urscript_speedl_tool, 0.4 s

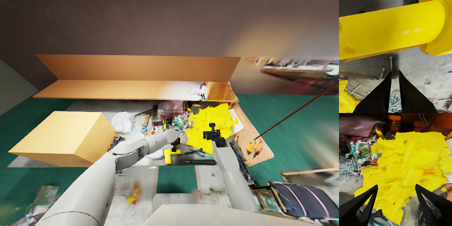R 350 741 430, 7 63 77, 99 -14 3, 89. L 50 927 396, 0 100 0, -99 0 11, 17. Base. Camera 943, 0 75 66, 100 0 0

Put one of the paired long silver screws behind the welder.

speedl(in_tool([0.000, 0.000, 0.000, 0.00, 0.00, 0.00]), a=5) # right
rq_move(2) # right
speedl(in_tool([0.015, -0.038, -0.015, 0.03, -0.01, 0.05]), a=5) # left
rq_move(204) # left
set_base([0.000, 0.000, 0.000])
